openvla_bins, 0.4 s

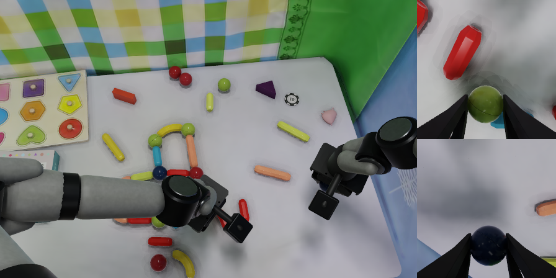R 256 95 796, -1 45 89, -85 -47 23, 34. L -13 166 815, 1 46 89, -60 71 -37, 34. Camera 830, 0 -46 -89

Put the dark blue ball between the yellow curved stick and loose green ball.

128 128 128 128 128 128 79 128 128 128 128 128 128 164
